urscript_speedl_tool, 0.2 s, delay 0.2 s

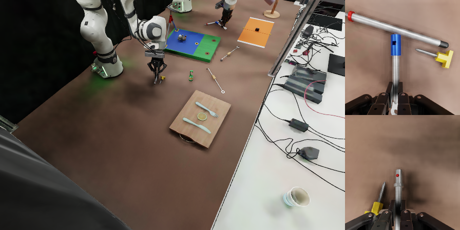R -127 821 883, -10 87 -48, -98 -1 19, 11. L 421 820 1499, -2 97 23, 82 -12 56, 11. Camera 845, -2 83 56, 100 2 0

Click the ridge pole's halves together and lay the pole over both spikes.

speedl(in_tool([0.026, -0.029, -0.105, -0.03, -0.22, -0.57]), a=5) # right
rq_move(254) # right
speedl(in_tool([0.013, -0.070, -0.151, 0.12, -0.24, -1.05]), a=5) # left
rq_move(255) # left
